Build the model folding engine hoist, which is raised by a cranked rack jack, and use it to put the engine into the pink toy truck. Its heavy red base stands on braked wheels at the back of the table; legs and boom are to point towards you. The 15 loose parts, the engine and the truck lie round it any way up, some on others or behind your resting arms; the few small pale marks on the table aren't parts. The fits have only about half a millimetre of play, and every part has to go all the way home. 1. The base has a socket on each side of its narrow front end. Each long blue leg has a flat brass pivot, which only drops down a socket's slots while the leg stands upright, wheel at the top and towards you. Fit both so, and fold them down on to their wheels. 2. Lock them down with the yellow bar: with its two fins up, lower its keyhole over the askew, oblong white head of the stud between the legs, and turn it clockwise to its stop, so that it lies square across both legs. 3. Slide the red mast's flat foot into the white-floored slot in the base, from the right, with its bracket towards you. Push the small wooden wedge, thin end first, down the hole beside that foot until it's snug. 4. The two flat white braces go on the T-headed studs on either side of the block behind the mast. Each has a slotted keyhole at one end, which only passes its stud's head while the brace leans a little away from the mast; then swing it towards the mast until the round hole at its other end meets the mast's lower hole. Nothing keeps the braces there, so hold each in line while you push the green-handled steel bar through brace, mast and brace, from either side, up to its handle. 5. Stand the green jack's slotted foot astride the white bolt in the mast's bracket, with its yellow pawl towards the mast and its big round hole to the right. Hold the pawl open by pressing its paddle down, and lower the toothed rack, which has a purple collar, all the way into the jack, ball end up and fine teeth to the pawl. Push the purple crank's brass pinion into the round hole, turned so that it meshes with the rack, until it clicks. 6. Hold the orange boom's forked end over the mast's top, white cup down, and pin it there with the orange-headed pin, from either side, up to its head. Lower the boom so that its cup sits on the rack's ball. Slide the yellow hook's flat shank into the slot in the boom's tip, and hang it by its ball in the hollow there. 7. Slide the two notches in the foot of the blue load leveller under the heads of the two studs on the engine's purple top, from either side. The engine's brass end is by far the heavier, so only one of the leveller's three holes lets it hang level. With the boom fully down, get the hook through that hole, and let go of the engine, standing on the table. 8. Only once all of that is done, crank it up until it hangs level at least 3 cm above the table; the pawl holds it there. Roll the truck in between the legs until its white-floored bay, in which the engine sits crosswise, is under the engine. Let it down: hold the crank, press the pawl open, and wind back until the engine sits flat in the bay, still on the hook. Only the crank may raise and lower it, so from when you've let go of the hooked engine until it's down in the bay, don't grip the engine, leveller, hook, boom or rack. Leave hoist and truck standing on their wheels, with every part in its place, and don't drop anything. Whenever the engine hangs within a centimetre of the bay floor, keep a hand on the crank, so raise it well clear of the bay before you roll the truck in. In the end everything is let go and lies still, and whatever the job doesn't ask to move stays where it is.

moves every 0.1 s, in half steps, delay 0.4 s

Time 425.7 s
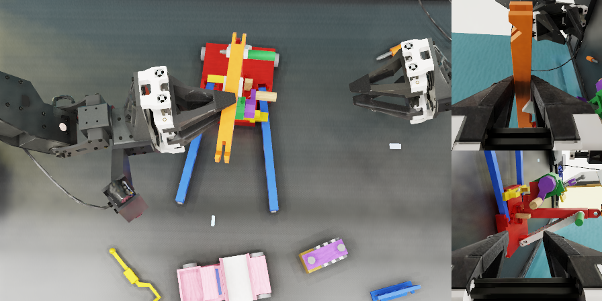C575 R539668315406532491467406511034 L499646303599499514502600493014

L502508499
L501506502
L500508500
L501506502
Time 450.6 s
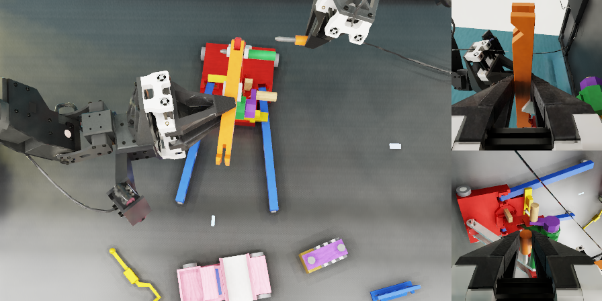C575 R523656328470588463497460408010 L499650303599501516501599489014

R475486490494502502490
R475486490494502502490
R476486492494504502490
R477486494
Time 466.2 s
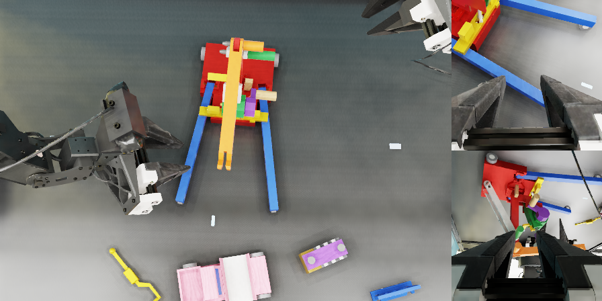C575 R540643328447584490520501402020 L481682296579559517531485406034

L499500469463482505500
L498498468463480505500
L496498469464480507500
L497498466464480507500
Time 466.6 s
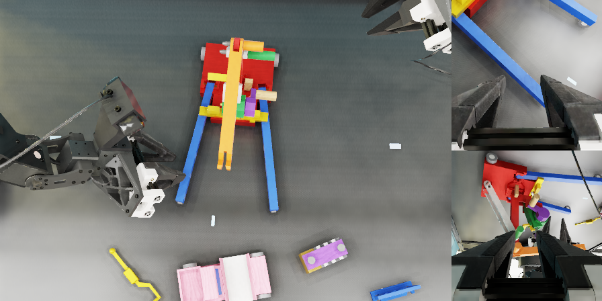C575 R540643328447584490520501402020 L479685293574566513545465418034

L497496466464480507500
L497496466464480507500
L497494466464480507500
L498494463467480507500
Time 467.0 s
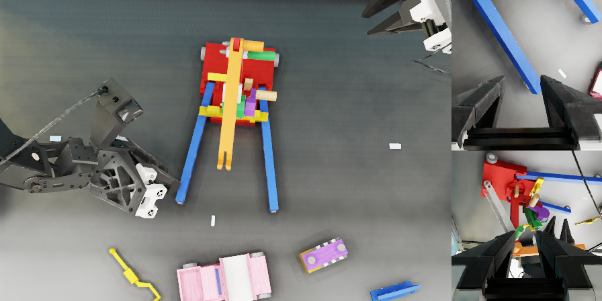C575 R540643328447584490520501402020 L476687290569572508559451436034

L495494463468482509500
L495494463468480509500
L494494461466478510500
L495492463466478510500
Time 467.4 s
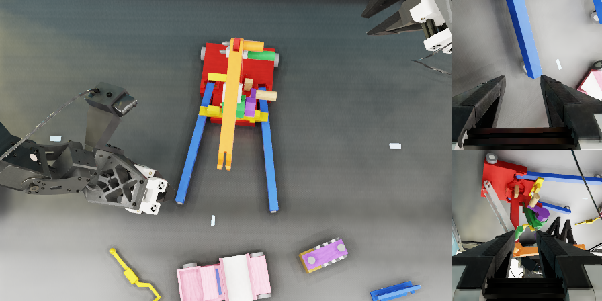C575 R540643328447584490520501402020 L473688286563578502572443460034

L494490461466478510500
L493492459466478510500
L493490459464476511500
L492490458465476513500
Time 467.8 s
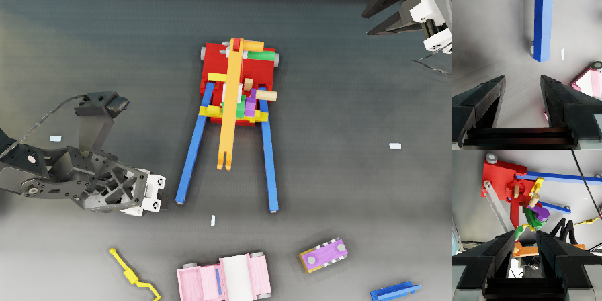C575 R540643328447584490520501402020 L470689281557582495581443485034

L492488458467476515500
L492486458468478514500
L492486458469478515500
L489486457469480515500
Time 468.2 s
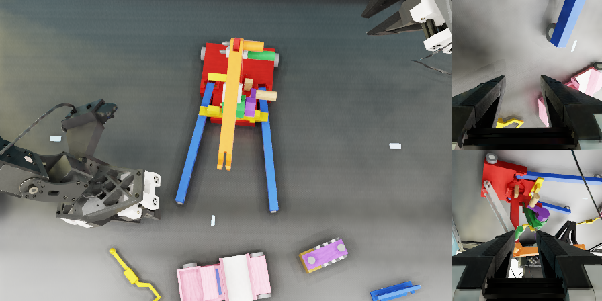C575 R540643328447584490520501402020 L467690276551585487586450510034

L490484456469480515500
L489484457470478517500
L489482457473478517500
L495484467482488512500
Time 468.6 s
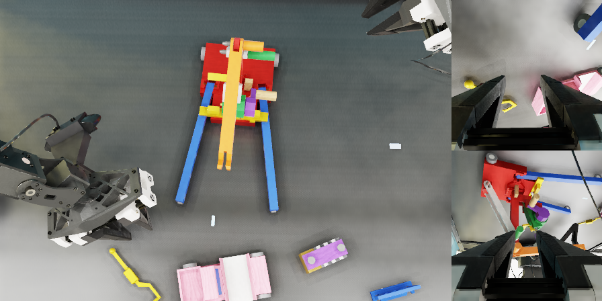C575 R540643328447584490520501402020 L464690271544587479587464535034

L496486472484492508500
L498486475486492507500
L498486475484490508500
L498486475487492509500
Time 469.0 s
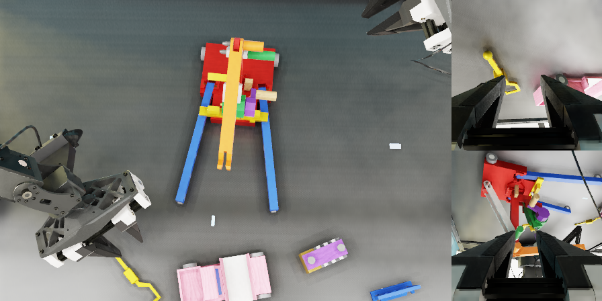C575 R540643328447584490520501402020 L461689265538588471583482554034

L498486475487494509500
L497486473487494509500
L499486477489494505500
L504486481494498502500
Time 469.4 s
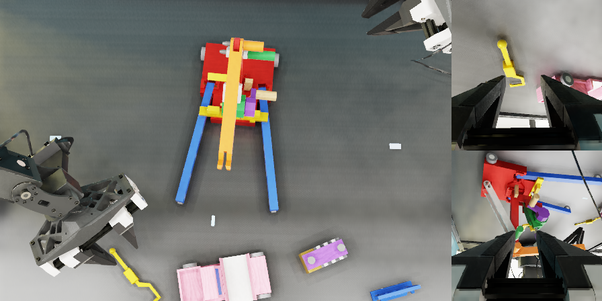C575 R540643328447584490520501402020 L459688263535588467579492561034

L505488485
L506490487
L507490488
L507490488
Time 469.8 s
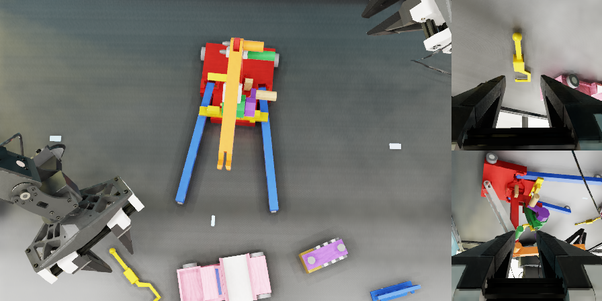C575 R540643328447584490520501402020 L458687261532587464575500566034

L507490488
L505494492
L502496496
L503498498
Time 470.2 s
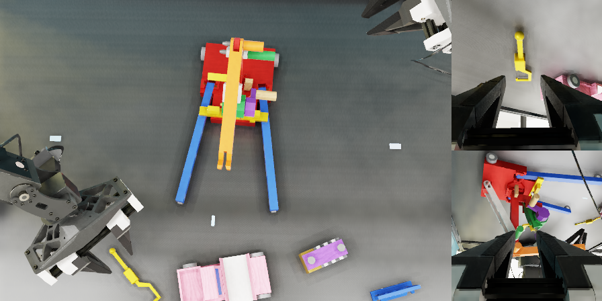C575 R540643328447584490520501402020 L458687260532587464575500566034

hold
hold
hold
hold
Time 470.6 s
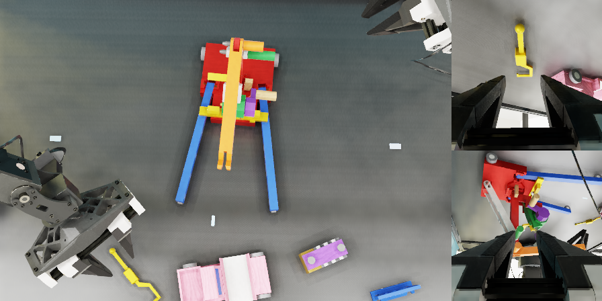C575 R540643328447584490520501402020 L458686259532587463576500565034

L502516492
L505528485
L506528487
L508526490
L507528493
L506526494
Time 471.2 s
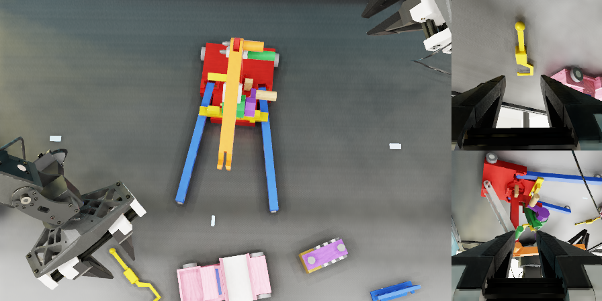C575 R540643328447584490520501402020 L459687258532587462576500565034

L506522494
L503514498
L502514496
L505516497
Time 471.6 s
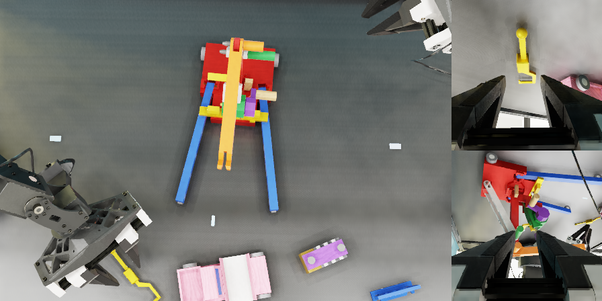C575 R540643328447584490520501402020 L460691256532587462576500565034

L502520496
L503516498
L503512498
L498512501
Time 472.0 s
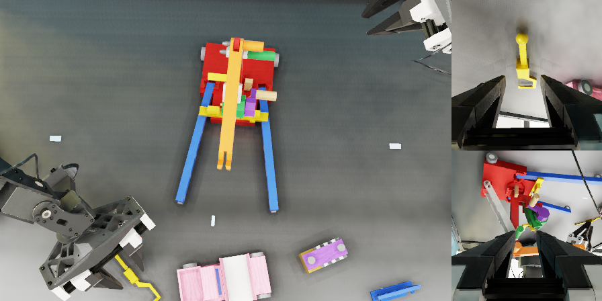C575 R540643328447584490520501402020 L461693255532587462576500565034

L498508501
L498504501
L497504499
L497504502
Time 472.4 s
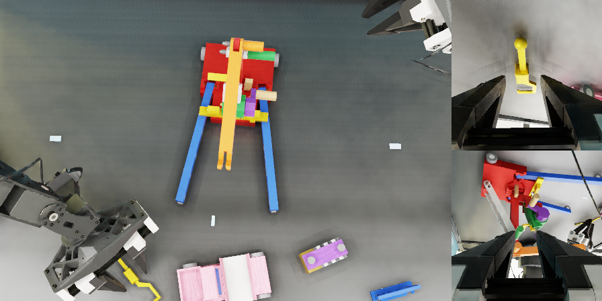C575 R540643328447584490520501402020 L462695254532587462576500565034

L497506502
hold
hold
hold
hold
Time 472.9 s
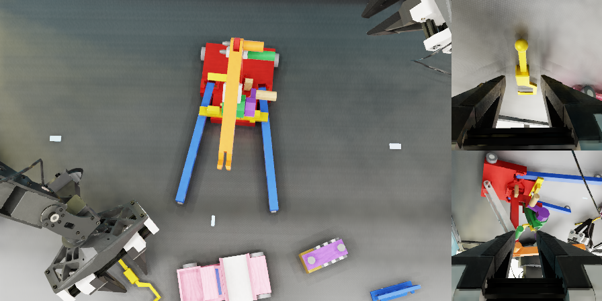C575 R540643328447584490520501402020 L462695254532587462576500565034

L500500500499502503467
L500500500501502502467
L500498500500500500480
L501500502500500500490
L498500501500500500490
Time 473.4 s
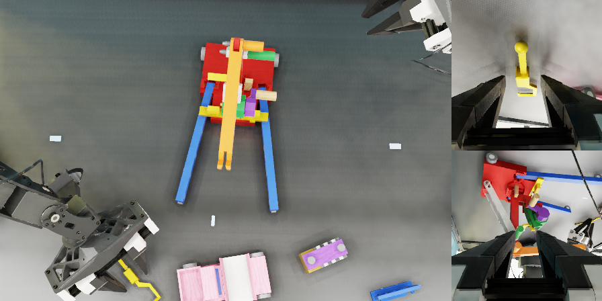C575 R540643328447584490520501402020 L461696254532587462576500565027

L499500503500500500490
hold
hold
hold
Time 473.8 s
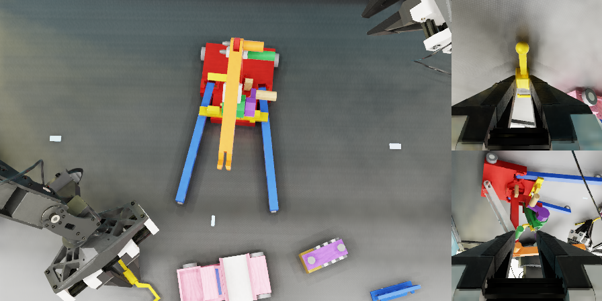C575 R540643328447584490520501402020 L461696254531587462576501565011

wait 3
R483500489499496503500 L500488500
R467498476499492506500 L502476499
R448498457498488511500 L506454501502502496490
R433500446499484513500 L507440503503506493490
R449504455497488509500 L508450502505506492490
R451506451495488508500 L515466505508512487490
R448506446495488510500 L522474507512516482490
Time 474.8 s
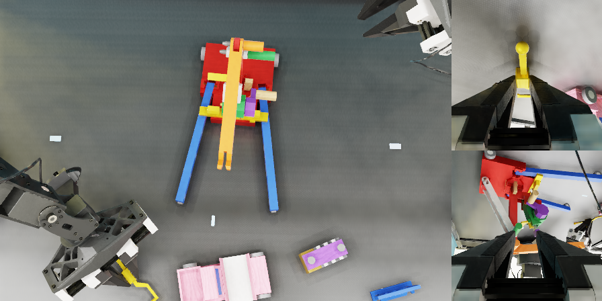C575 R538643326445583489522501402020 L461694254530588462576501565011

R444506436495486510500 L524474508513518480490
R444506429495484510500 L526474507516520477490
R446504428495484510500 L529474507516520477490
R450506427494486509500 L528474506516520477490
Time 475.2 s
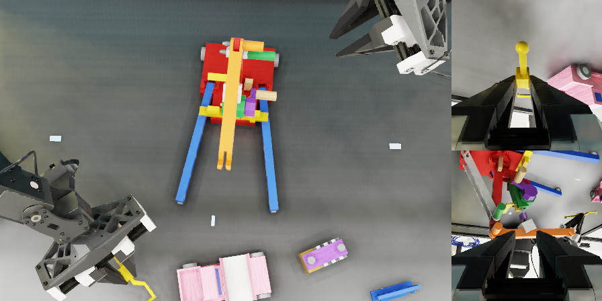C575 R529642319441579484528502404020 L461688255532588464579496561011

R454506425494486509500 L528476506516520477490
R456504421492486510500 L530474502517524475490
R463504433494488509500 L527478501515520479490
R471504440494492506500 L529474500516522477490
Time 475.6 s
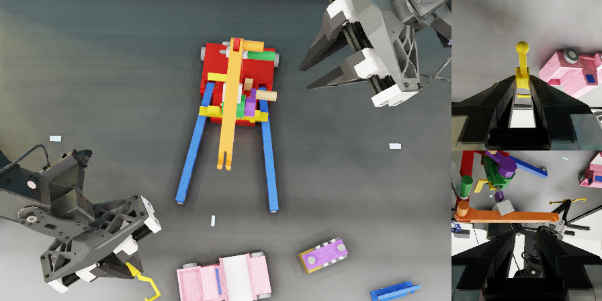C575 R519641308437574477536502407020 L465685257537587468585483550011

R473506441494492506500 L532472501521526474490
R483508459495494503500 L535468499524530470490
R491506475 L535468499525530469490
R496506491 L534468497525530469490
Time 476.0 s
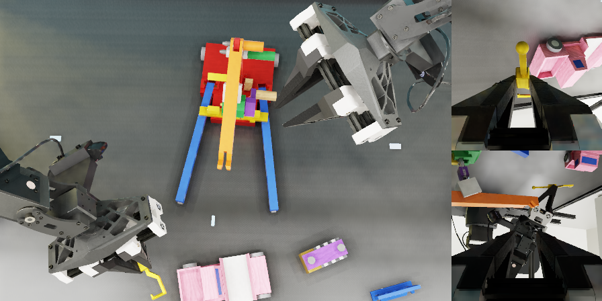C575 R512641297434569471542502409020 L468683258543586471588469537011

R499504491 L537466498525532469490
R500508493 L536466500526530471490
R501506490 L535466506526528471490
R500508493 L535468506529530471490
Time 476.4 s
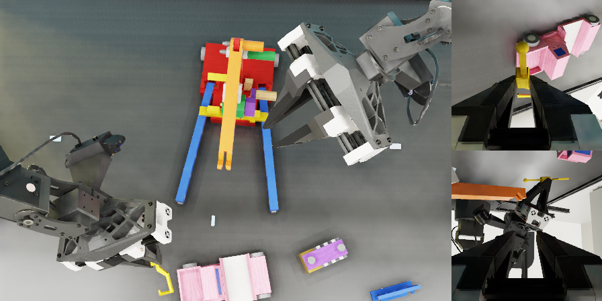C575 R509641291433567468544501410020 L473680260550583475586453517011

R499504496 L537468509529528471490
L536468512529528471490
L534472516532526472490
L534474519530524473490
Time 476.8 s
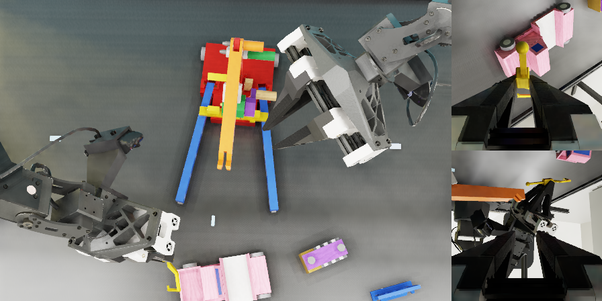C575 R509642291434567467544500410020 L477677261558579478579440493011

L534474519533526474490
L532480520534526475490
L533480521535526477490
L533480521535524477490
